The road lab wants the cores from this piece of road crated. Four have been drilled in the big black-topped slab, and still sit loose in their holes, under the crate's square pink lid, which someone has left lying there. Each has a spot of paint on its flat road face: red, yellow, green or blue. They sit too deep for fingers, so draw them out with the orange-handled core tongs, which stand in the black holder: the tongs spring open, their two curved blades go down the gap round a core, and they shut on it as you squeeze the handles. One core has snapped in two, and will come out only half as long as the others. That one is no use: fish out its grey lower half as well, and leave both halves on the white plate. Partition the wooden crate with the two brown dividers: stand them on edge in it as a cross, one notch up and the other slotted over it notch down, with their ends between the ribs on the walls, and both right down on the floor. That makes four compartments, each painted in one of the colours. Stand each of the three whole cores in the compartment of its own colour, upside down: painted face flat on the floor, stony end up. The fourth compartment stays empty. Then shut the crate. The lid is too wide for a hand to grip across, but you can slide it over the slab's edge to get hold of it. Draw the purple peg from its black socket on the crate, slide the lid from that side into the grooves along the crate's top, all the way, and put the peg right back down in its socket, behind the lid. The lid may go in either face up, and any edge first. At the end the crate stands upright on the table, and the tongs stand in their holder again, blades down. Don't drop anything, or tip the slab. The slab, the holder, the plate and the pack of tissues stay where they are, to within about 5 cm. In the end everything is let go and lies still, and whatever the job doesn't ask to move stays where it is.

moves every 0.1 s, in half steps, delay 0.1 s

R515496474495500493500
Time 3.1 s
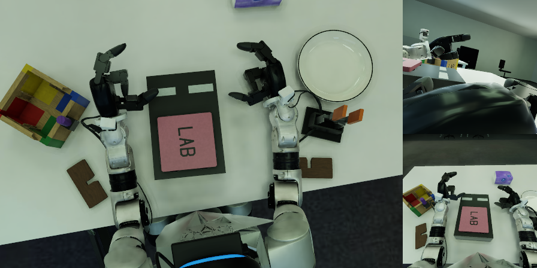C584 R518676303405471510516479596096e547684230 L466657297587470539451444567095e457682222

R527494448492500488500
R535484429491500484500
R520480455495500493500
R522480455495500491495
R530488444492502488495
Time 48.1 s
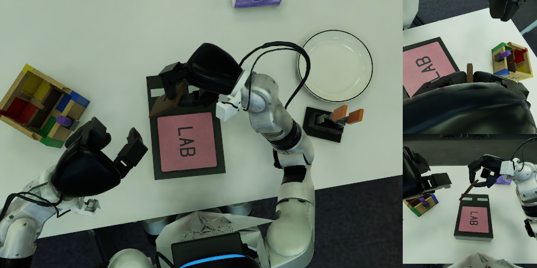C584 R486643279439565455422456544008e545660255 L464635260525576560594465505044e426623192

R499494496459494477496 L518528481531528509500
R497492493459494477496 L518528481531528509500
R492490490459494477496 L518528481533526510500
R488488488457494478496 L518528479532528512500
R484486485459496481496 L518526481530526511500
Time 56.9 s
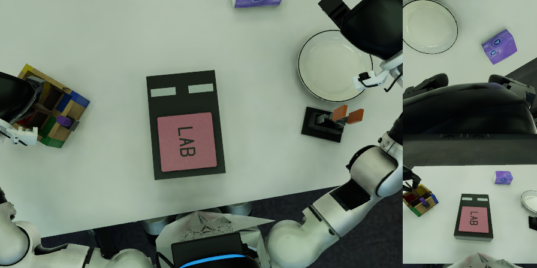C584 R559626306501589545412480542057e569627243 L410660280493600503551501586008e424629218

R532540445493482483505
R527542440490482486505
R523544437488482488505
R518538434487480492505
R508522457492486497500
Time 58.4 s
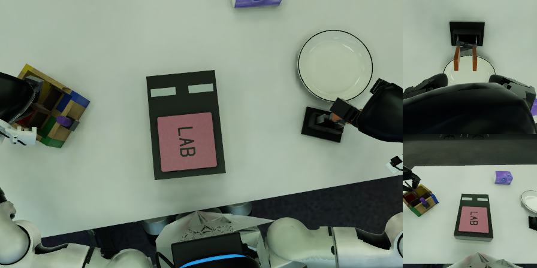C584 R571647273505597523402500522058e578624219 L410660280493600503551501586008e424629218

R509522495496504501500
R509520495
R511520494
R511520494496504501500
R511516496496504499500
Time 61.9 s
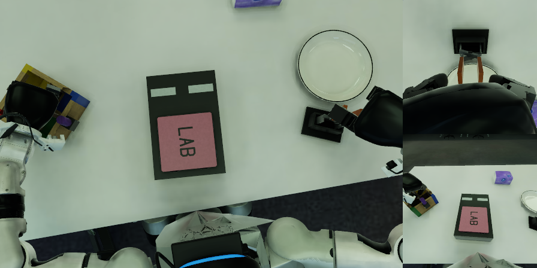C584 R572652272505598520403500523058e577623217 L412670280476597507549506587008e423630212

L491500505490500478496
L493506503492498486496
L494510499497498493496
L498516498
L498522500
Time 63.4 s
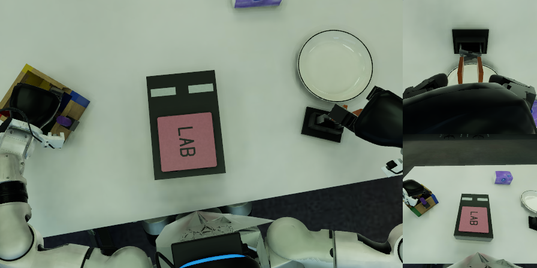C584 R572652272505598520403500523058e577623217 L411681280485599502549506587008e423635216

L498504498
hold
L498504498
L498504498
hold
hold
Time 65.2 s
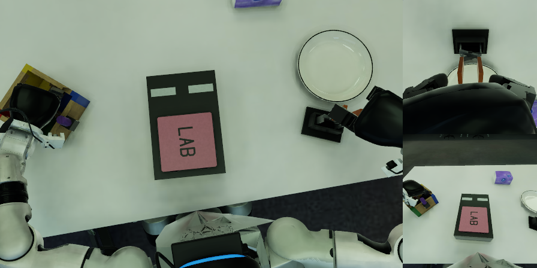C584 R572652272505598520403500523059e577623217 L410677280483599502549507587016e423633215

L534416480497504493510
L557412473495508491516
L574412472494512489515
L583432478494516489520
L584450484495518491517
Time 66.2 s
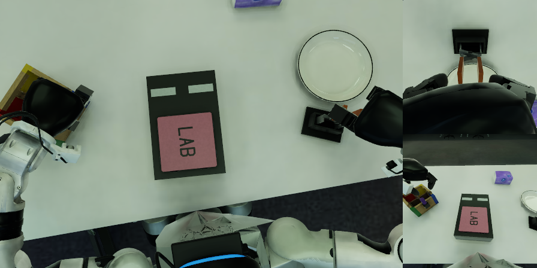C584 R572652272505598520403500523059e577623217 L438651272491600500565506575040e423625207

L562502495499516496508
L570508492497518493507
L585512490497524493507
L560508492499518496506
L558512492501516496506
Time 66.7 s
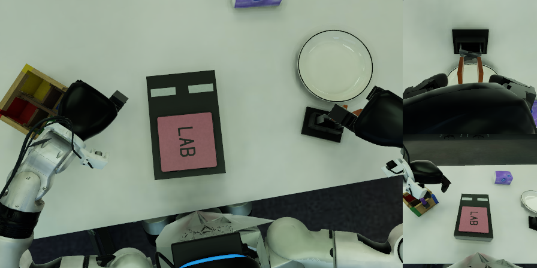C584 R572652272505598520403500523059e577623217 L451653271494600499575505566043e424625210

L566518491501518496505
L581524488499522496505
L556518492499516496505
L553522489498514498505e502516525
L559528488498516498505e502520533
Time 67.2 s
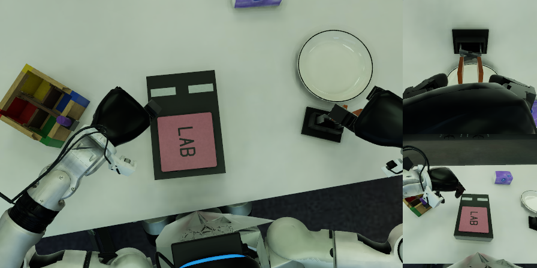C584 R572652272505598520403500523059e577623217 L465657268497600499583503556043e424626215

L573528486500520498505
L550516492504514499505
L551522489502514498505
L557530486500514498505
L566536483500518500505
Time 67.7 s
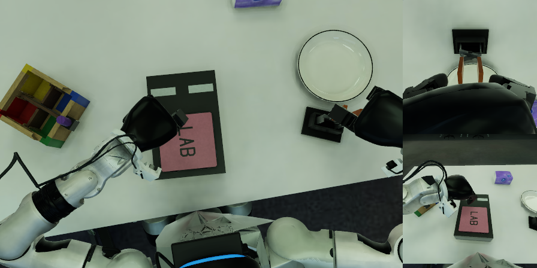C584 R572652272505598520403500523059e577623217 L478661266499600500589501545043e426629221

L547530488500510500505
L538526490500508500505
L534524490500508500505
L532522489500508500505
L526518490500508500505
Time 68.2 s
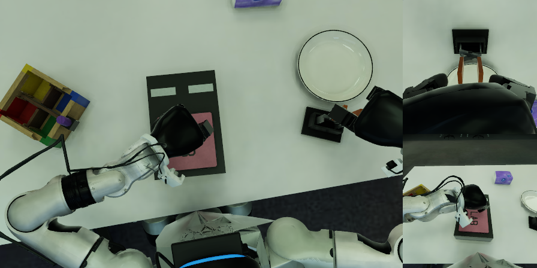C584 R572652272505598520403500523059e577623217 L489667263500600499593501536043e430633230

L521516494502506500505
L519514493502506500505
L517512493500506500505
L516512493500504500505
L515512495500504500505
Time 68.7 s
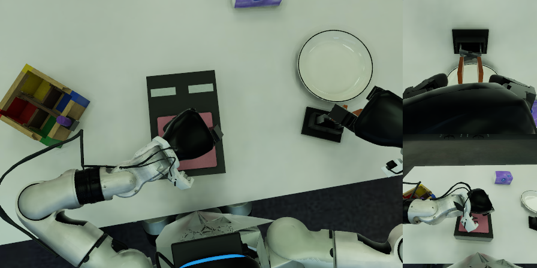C584 R572652272505598520403500523059e577623217 L494670262500600499594500533043e432635234

L515510495500504500505
L511508496500504500505
L505506497502502500505e502514502
L503504496502502500505e500514500
L502500498502502500505
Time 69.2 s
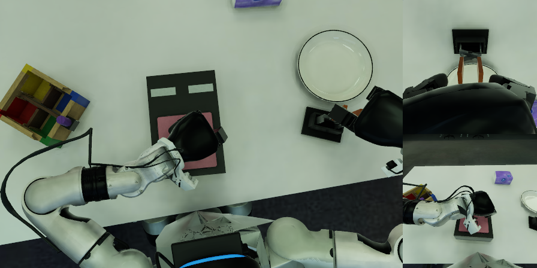C584 R572652272505598520403500523059e577623217 L495671261500600498595501532044e433636235

L504498499502504500505
L504500499502504500505
L502500498502502500505
L500500498500500500505
L500500498500500500505
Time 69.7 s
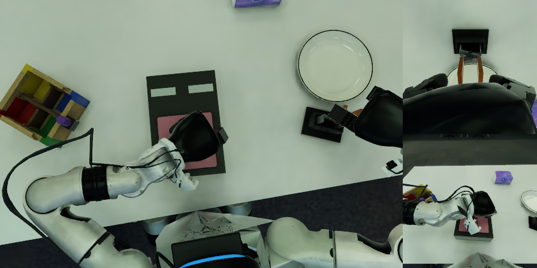C584 R572652272505598520403500523059e577623217 L496671261500600499595500531044e433637236

L500500498500500500505
L500500500500500500505
L500500500500500500505
L500500500500500500505
L500512500500500500505
L500524500500500500505
L500532500500500500505
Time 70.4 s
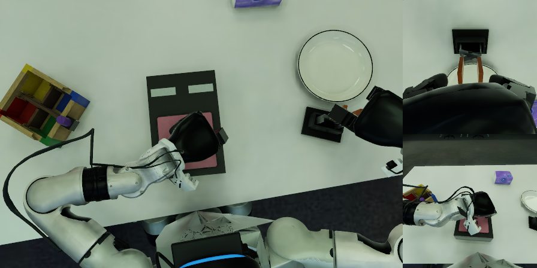C584 R572652272505598520403500523059e577623217 L496673261500600499595500531044e434638236

L500534500500500500505
L500522502500500500505
L498512502500500500505
L483512515496498501505
L470512531496498501505
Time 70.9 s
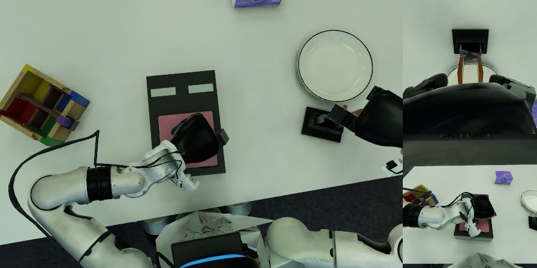C584 R572652272505598520403500523059e577623217 L496675261502600501595498530044e434640236

L460512542493498503505
L456512545493496503505
L456512545493498505505
L453512547493496503505
L453512547491496503505
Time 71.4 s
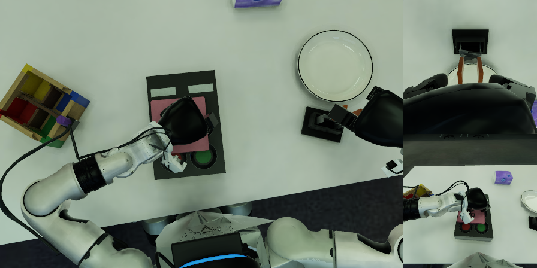C584 R572652272505598520403500523059e577623217 L489675272502600503596497528044e432638234

L454510545491496503505
L454510545493496503505
L458510543493496503505
L458510545494496501505
L458510545494498501505
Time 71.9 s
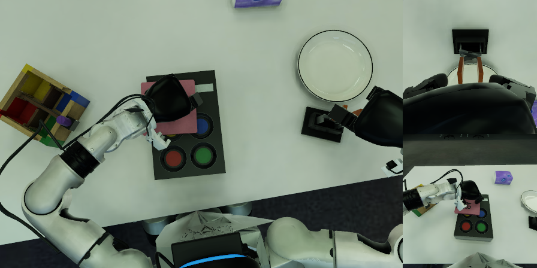C584 R572652272505598520403500523059e577623217 L482675282502600502596498529044e433637235

L456510541494498501505
L461510536495496503505
L464510530495496503505
L475510518495496503505
L475510514495496503505
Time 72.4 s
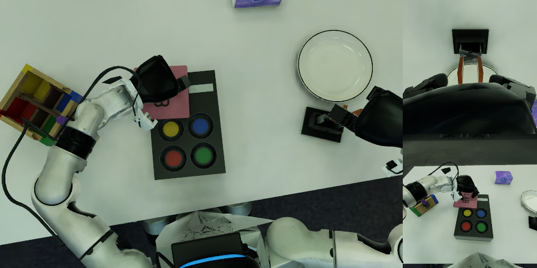C584 R572652272505598520403500523059e577623217 L476675291503600501596497529044e437637239

L478510510495496503505
L478510512495496503505
L480510513495498503505
L480510513497498504505
L480510513497496504505
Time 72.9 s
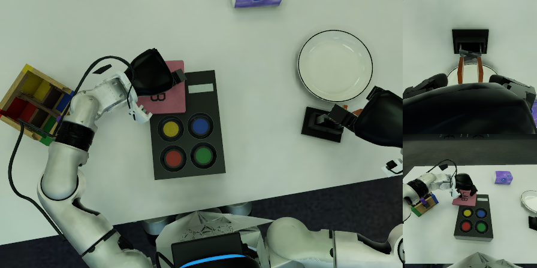C584 R572652272505598520403500523059e577623217 L474675294503600501596497529044e439637241

L480510509495496503505
L483510505495496503505
L488510500495498503505
L488510498495498505505
L490510496495498505505
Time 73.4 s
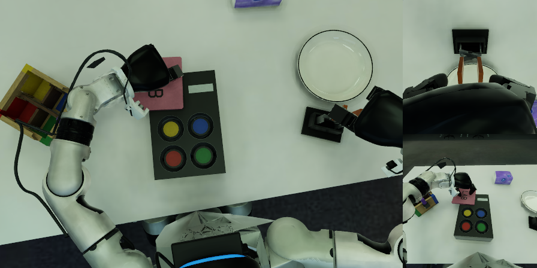C584 R572652272505598520403500523059e577623217 L473675296503600501596497529044e441637242

L490510496497496504505
L490508496497496504505
L492508497497498504505
L492508497495498503505
L492508497496498501505
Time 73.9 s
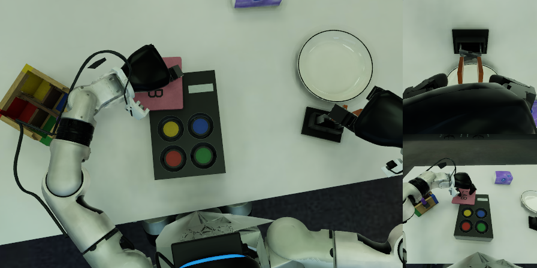C584 R572652272505598520403500523059e577623217 L472675296502600501596497529044e441637242

L492508497496498501505
L492508497496498501505
L494508497495498503505
L496508497498498502505
L496508497498498502505
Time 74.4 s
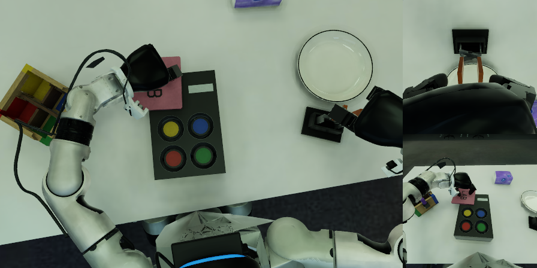C584 R572652272505598520403500523059e577623217 L472675296502600501595498530044e441637242

L496508497498498502505
L496508497498498502505
L496508497496498501505
L496508497496498501505
L494508497496498501505
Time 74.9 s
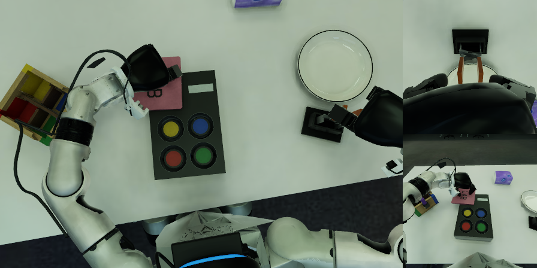C584 R572652272505598520403500523059e577623217 L472675296502600501595498530044e441637242

L494508497498498502505
L496508497498498502505
R501514504 L496508497498498502505
R503524507 L496508497498498502505
R503530509 L496508497498500502505
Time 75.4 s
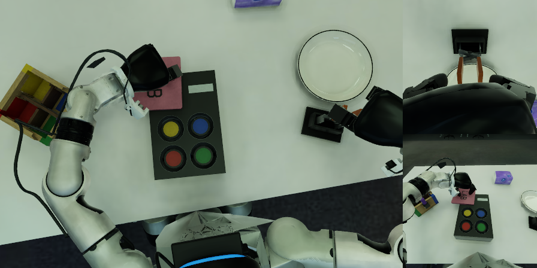C584 R572654272504598520403500523059e577623217 L472675296502600501595498530044e441637242

R503522507 L496508497498500500505
R501518504 L494508497496498501505
R501518504 L496508497496498501505
R501520504 L496508497498498502505
R501518504 L496508497498498502505
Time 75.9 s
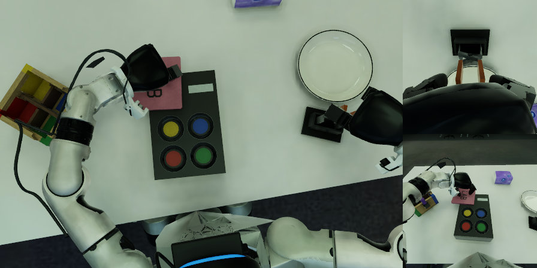C584 R573658273505598520403500524059e577624217 L472675296502600501595498530044e441637242

R501518504 L496508497498498502505
R501516504 L496508497498498502505
R501512504500500500469 L496508497496498501505
R500506502500500500469 L497508495496500501505
R500504502500500500478 L497508495496500501505
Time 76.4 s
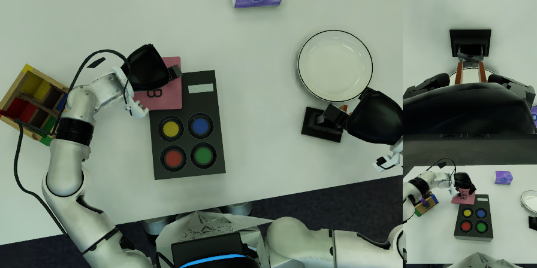C584 R573660274505598520403500524048e578624217 L472675296502600501595498530044e441637242

R500502502500498500489 L496508497498498502505
L496508497498498502505
L496508497498498502505
L497506495498498500505
L497506495498498500505
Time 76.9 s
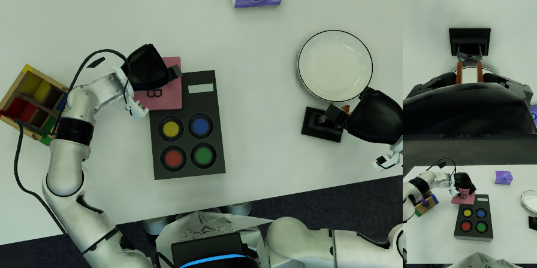C584 R573660274504598521403499523036e578624218 L472675296502600501595498530044e441637242

L497508495496500499505
L496508497496500501505
L496508497496500501505
L497508495498498502505
L497508495498498502505
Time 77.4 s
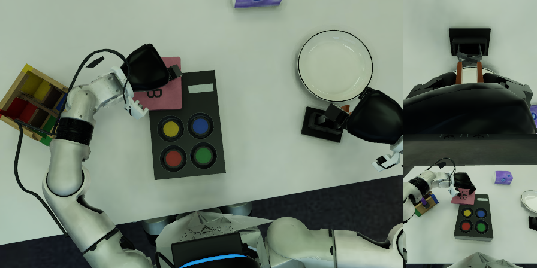C584 R573660274504598521403499523036e578624218 L472675296502600501595498530044e441637242

L497508495498498502505
L496508497
L497508495
L497508495
L497508495
L497508495
L497508495
L497508495
R500482498 L497494495
R500464498 L497482495
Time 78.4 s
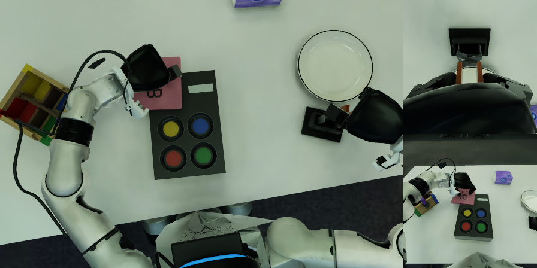C584 R573660274504598520403499523035e578624218 L472675296501600501595498530044e441637242

R496448499 L497470495
R492436501506500503500 L502458498
R472434497506494503500 L508462503503502494500
R453434492507486505500 L507470505503500492500
R433438486507480505500 L507478505503500492500
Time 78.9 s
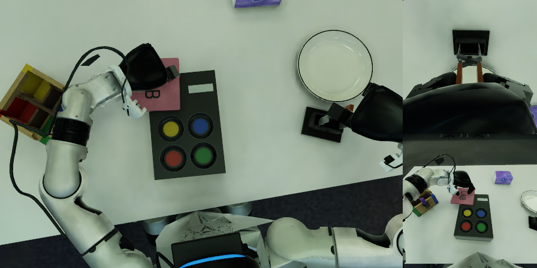C584 R570651273506599516402503520035e578625219 L470673295497600497595504531044e441635242

R424446483509476506500 L511478504505502493500
R422452484509476508500 L511478504505502493500
R422456484509478506500 L511478504505502493500
R418456484509476508500 L510484504503500492500
R416456481507476507500 L506490503
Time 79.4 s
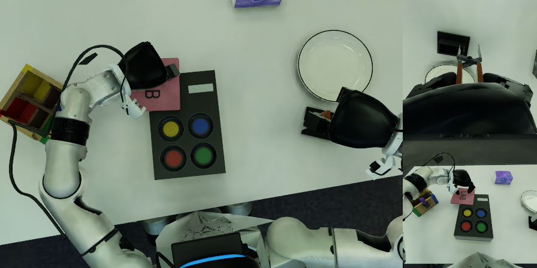C584 R555645269503598517400503502035e577624219 L471671295500600498595501530044e441635242

R416458481507476507500 L502494502
R412460481507476509500 L500496502
R420464482507478509500
R418468480505478509500
R418472480505476507500
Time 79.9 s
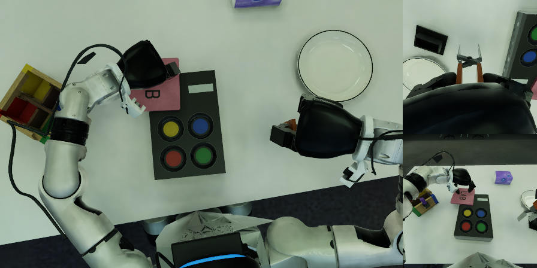C584 R538640265499598519401502484035e577626223 L471670295501600499595500531044e441635242

R428474479503480507500
R430480480501482504500
R427486477499482504500
R430492480497482504500
R430496480497482504500
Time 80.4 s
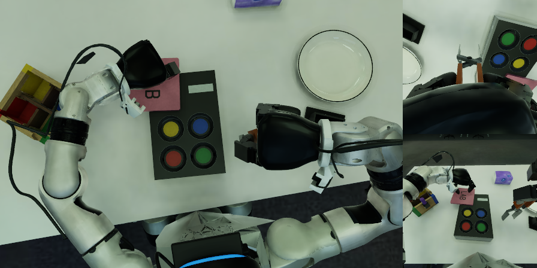C584 R521637260493598521406501465035e575632235 L471670295501600499595500531044e441635242

R427500479497480504500
R426502481498482502500
R457500490498492500500
R465504494498494502500
R465506494500494502500
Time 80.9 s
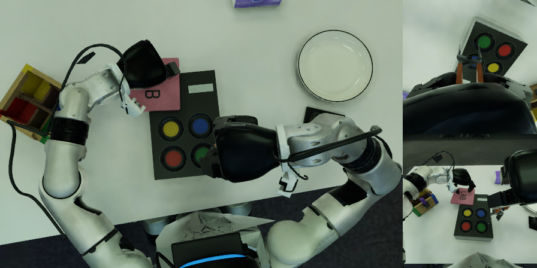C584 R509638257491598518412500453035e569634245 L471670295501600499595500531044e441635242

R459506491501490504500
R465504494502492502500e475510526
R476500496e483508517
R486502500
R492504501501502504500
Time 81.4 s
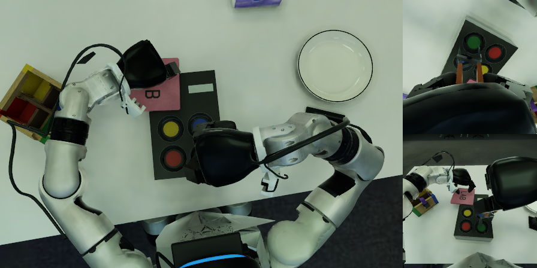C584 R502641255490598517415501447035e564636250 L471670295501600499595500531044e441635242

R488506500
R488504498501498504500
R488504498
R488506498
R490502500
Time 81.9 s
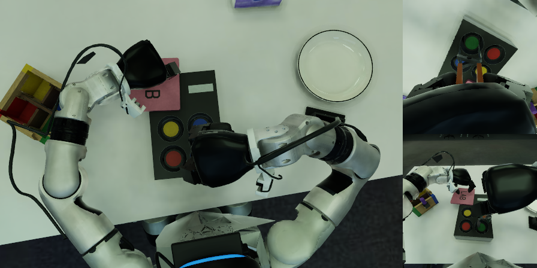C584 R500644254490598517416501446035e564637251 L471670295501600499595500531044e441635242

R494498501
R496494501
R498494502
R498492502
R498492500
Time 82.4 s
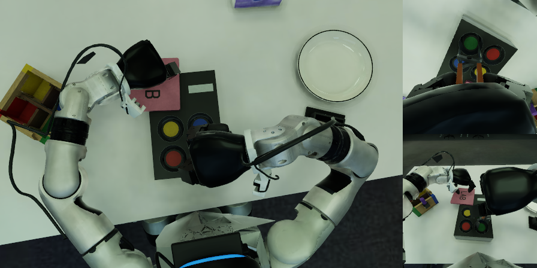C584 R500645254489598517416500446035e563638251 L471670295501600499595500531044e441635242

R498492500
R498494500
hold
hold
hold
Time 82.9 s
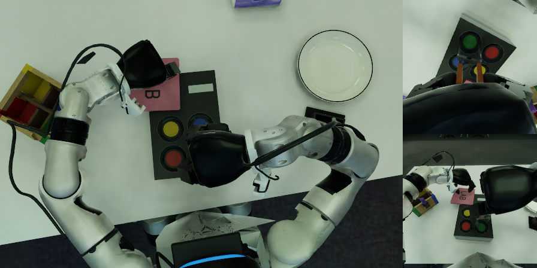C584 R499644254488598517416500446035e563638251 L471670295501600499595500531044e441635242

hold
R500504500498500500500
R500510500494502499500
R498514500492502497500
R498516500490504496500
R500512500494502497500
R500508500
R500516500
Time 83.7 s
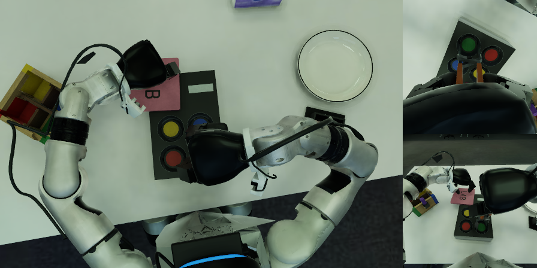C584 R499646254489599514415498448035e564639251 L471670295501600499595500531044e441635242

R500528500
R500536500
R500534502
R502536502
R504544501
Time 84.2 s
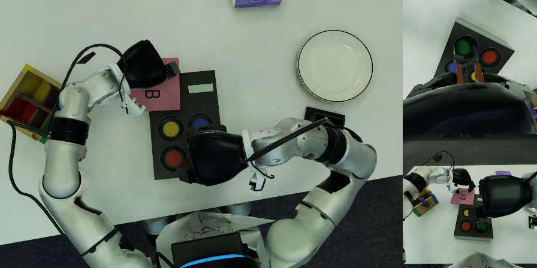C584 R498649254485598513415494448035e564641250 L471670295501600499595500531045e441635242

R506542499500500490500
R510536500498500487500
R512536500499500484500
R512534500497500483500
R514534500497500483468
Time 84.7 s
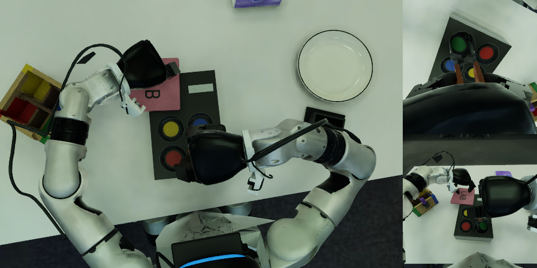C584 R497650254481597514415491448036e565642250 L471670295501600499595500531045e441635242

R514534500497500483468
R514536498497500483468
R514536498497500483490
R514534498497500483490
R514534500497500483490
R514534500497500483490
R514516498497500483490
R514496498497500483490
R514480500496500485490
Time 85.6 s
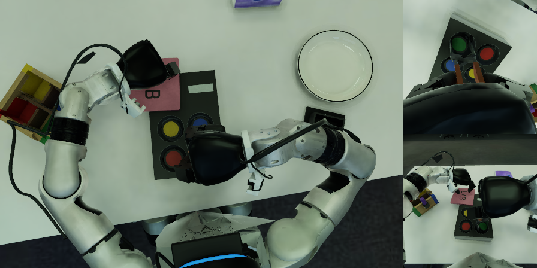C584 R498650254486598514415496447035e564641250 L471670295501600499595500531045e441635242

R510464502497502491490
R504454501496502497472
R502450498496500499476
R502446500496500499476
R502442500496500499476
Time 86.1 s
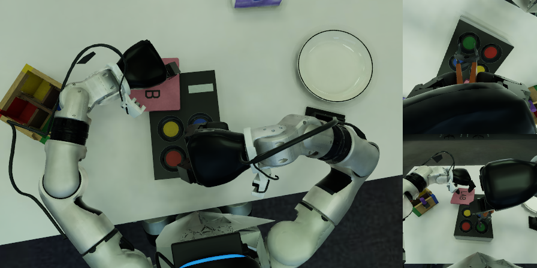C584 R499641254490598515415499448028e562635252 L471670295501600499595500531045e441635242

R502464500
R502486500
hold
hold
hold
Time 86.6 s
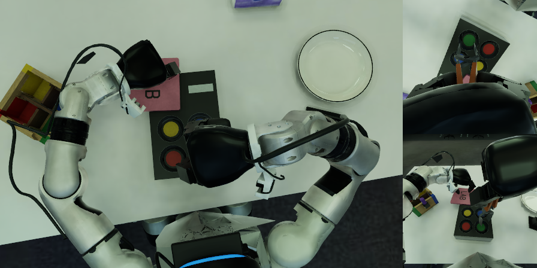C584 R499635254490599514415499448028e561632252 L471670295501600499595500531045e441635242

R498514502498502500507
R496526501
R496524501
R497522504502502498514
R498522502502502498511
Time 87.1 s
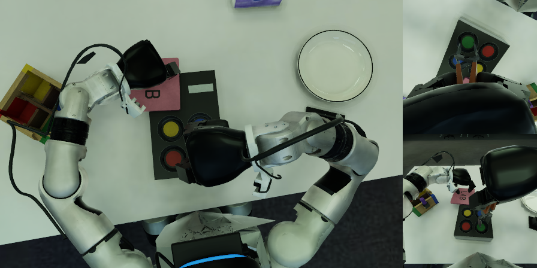C584 R499638254490599512415497447029e561634252 L471670295501600499595500531045e441635242

R498524502502502498507
R498516502
R497514504502502500505
R497516504502504500505
R497520504
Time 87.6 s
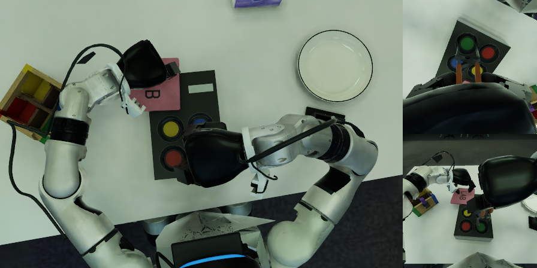C584 R498641254490599512415498448035e562635252 L471670295501600499595500531045e441635242

R498520502
R500516502
R500510502
R500504502
hold
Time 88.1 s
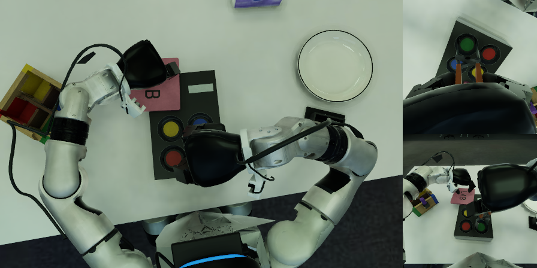C584 R498644254490599513414498449036e562637252 L471670295501600499595500531045e441635242

hold
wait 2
R501504504498496500500
R503508505498492502500
R503510505496488501500
R503508505498488502500
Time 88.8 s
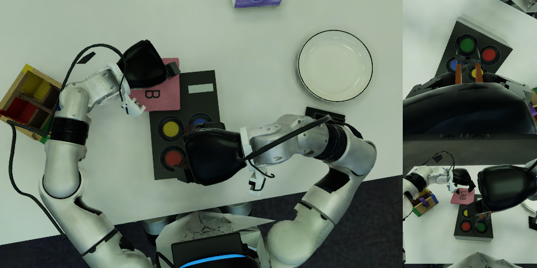C584 R498645254490599512416497446036e562638252 L471670295501600499595500531045e441635242

R502504502498490502500
hold
hold
hold
hold
